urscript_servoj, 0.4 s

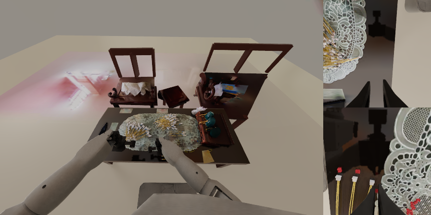R joints -8 -7 46 80 75 -34 80, 395 58 31, 0 -1 -100, 99 16 0, 4. L joints -8 53 -20 -111 -41 27 80, 377 337 174, -1 0 -100, -100 2 1, 17. Torso joints -415. Base. Camera 158 59 914, 63 0 -78, 1 -100 0
servoj([-0.1335, -0.1186, 0.7963, 1.4009, 1.3073, -0.5888, 1.3913]) # right
rq_move(243) # right
servoj([-0.1386, 0.9183, -0.3466, -1.9377, -0.7233, 0.4764, 1.4014]) # left
rq_move(206) # left
set_torso([-0.415])
set_base([0.000, 0.000, 0.0000])

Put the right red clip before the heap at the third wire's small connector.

servoj([-0.1272, -0.1090, 0.7987, 1.3809, 1.3073, -0.5905, 1.3668]) # right
rq_move(252) # right
rq_move(205) # left
set_base([0.000, 0.000, 0.0005])
